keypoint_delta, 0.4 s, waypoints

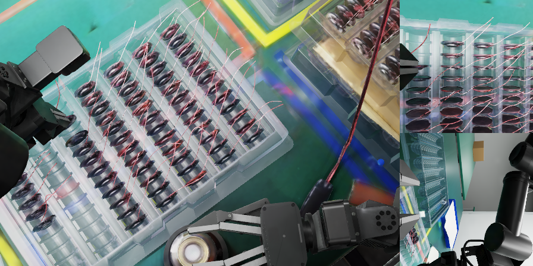R 1 707 44, -99 4 -12, -12 0 99, 36. L -208 806 230, 23 96 15, 60 -2 -80, 3. Camera 884, 0 97 26, 100 0 0

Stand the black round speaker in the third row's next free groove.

R500500500500500495499500504 L502506500494501504499501497
